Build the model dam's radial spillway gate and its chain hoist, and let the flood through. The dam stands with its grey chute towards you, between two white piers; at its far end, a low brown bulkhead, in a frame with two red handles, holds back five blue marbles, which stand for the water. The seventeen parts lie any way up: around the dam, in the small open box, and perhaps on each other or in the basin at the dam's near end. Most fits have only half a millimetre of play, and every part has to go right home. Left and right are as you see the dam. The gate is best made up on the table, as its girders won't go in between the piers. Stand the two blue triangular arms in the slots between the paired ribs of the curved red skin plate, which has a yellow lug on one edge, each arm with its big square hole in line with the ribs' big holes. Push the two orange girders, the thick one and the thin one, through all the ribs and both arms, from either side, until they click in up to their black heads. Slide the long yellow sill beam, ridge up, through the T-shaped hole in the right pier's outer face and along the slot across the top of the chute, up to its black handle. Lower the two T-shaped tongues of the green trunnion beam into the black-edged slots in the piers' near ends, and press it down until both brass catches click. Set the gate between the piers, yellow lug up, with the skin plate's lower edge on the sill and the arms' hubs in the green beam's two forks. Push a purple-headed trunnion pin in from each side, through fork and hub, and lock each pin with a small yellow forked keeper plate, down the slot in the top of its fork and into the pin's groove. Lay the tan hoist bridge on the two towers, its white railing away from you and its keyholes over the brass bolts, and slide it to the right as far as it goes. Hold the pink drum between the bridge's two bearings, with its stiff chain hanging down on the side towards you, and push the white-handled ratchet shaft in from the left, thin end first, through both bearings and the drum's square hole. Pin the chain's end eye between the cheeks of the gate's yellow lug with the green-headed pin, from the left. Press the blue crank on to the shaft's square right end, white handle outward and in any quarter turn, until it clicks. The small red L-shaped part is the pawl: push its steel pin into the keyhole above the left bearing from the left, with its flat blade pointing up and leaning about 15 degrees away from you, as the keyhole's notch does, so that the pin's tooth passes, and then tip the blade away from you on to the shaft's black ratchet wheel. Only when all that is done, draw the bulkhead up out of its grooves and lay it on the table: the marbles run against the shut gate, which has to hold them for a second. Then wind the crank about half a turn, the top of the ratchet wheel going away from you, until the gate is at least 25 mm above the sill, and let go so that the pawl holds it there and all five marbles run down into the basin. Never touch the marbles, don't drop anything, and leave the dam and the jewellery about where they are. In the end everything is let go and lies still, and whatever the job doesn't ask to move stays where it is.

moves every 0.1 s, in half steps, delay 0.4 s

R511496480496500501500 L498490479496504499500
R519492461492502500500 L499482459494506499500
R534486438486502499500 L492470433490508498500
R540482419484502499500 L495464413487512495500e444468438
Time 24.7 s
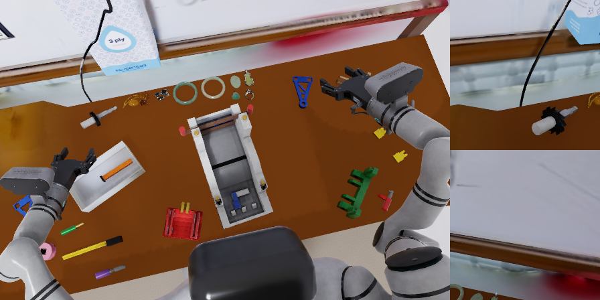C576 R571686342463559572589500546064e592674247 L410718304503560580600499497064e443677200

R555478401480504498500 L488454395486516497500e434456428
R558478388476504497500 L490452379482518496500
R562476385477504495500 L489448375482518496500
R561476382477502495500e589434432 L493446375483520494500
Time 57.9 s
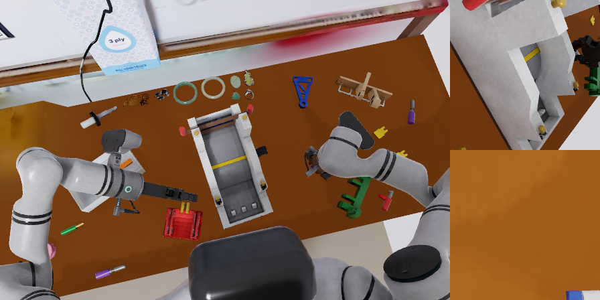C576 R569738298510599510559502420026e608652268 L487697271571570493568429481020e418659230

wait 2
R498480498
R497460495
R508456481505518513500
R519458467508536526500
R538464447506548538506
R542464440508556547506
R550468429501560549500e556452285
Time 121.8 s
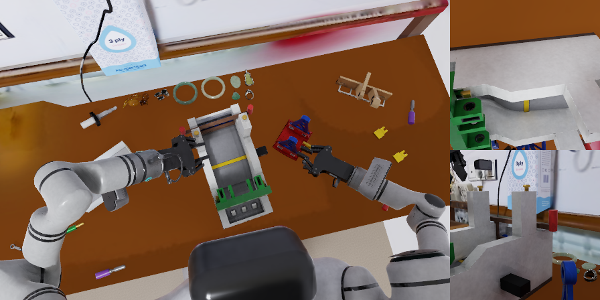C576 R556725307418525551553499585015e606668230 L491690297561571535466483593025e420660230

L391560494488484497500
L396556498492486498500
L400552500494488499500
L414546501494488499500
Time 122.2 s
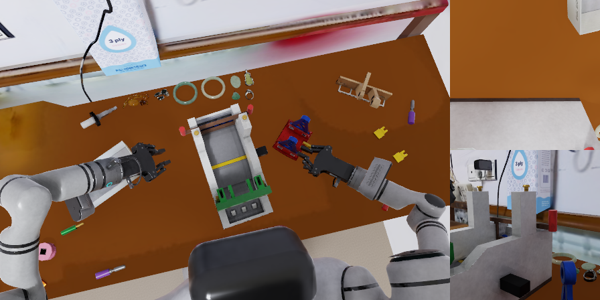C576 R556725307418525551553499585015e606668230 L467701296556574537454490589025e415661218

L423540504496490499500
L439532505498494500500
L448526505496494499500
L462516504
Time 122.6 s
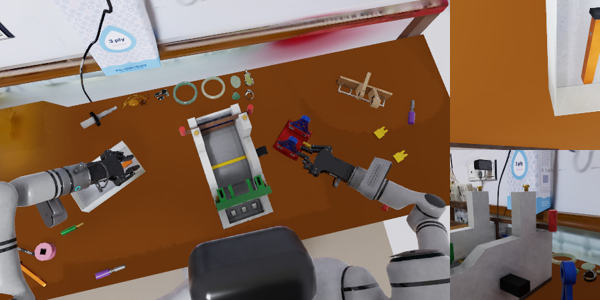C576 R556725307418525551553499585015e606668230 L446713295554576537447496585025e413660215

L471512504
L485504503
L497498503
L502498502
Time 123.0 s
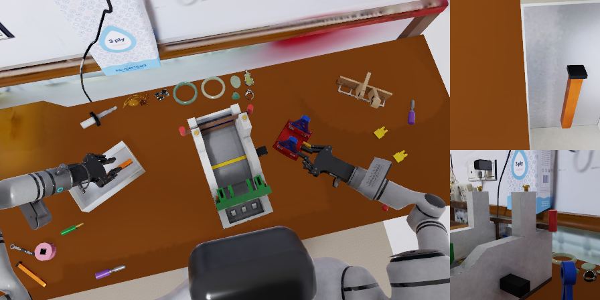C576 R556725307418525551553499585015e606668230 L434720296552576538443499582025e412658217

hold
hold
L491512494497498505500
L482528488493498513500
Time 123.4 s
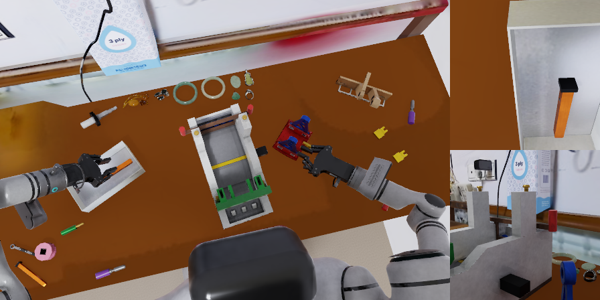C576 R556725307418525551553499585015e606668230 L431721296552576538443499582025e411657218

L472546479488500518500
L468552477485500519500
L477548485488500518500
L486544491491500514500
L500536500494500507500
L507528504
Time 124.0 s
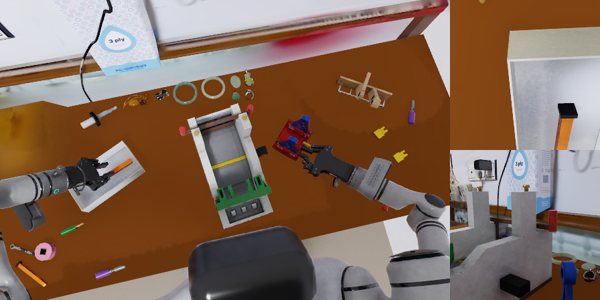C576 R556725307418525551553499585015e606668230 L427728293544583533442498582025e411657218

L509518506
L506512501
L502506500500500500474
L500504498500500500474
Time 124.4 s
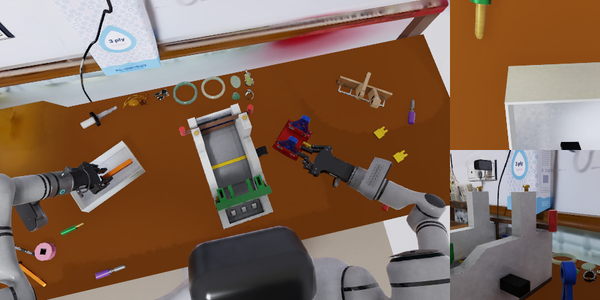C576 R556725307418525551553499585015e606668230 L424735292537588529442498581025e412658220

L500502498500500500486
L500502498500500500489
L500502498500500500489
L500502498500500500489
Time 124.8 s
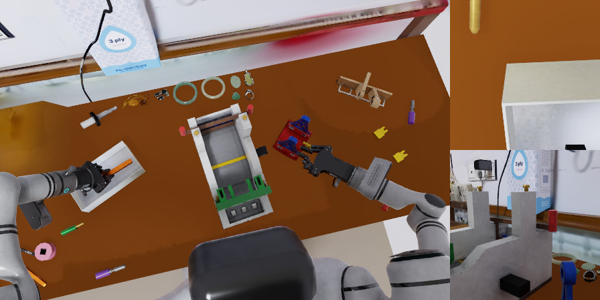C576 R556725307418525551553499585015e606668230 L425738293537588529442498582012e413659221

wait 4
R515502497495500493519 L500490498
R528502494491500486519 L500480498
R550506486485500474512 L498464500
R564508481481500467500 L498456502
R574508481480500463500 L498456502502502500490
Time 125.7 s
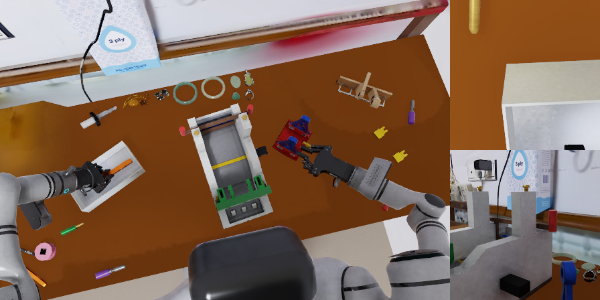C576 R556724307418526551553500585018e607668230 L425738293537588529442498581011e413658220

R574508481480498461500 L496460501
R567506484483498466500e537454490 L496468501
R558506486486498470500e527464498 L498474502500498500490
R541506489490498479500 L500484502
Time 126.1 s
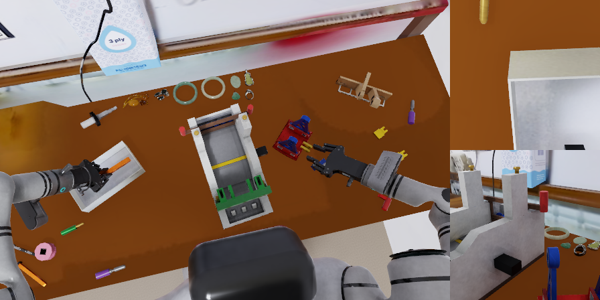C576 R566724305424545547553501585033e614661223 L426731292538588529442498582011e412657219

R532504493493498484500 L498492502
R518504494496500491500 L498496500
R507502497 L498496500
R503504497 L500496500
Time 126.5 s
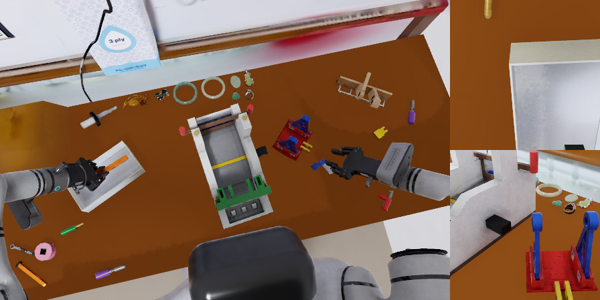C576 R578725302436565540553501585033e622651221 L426726292537588529442498582011e410655219

R502504498
hold
hold
hold
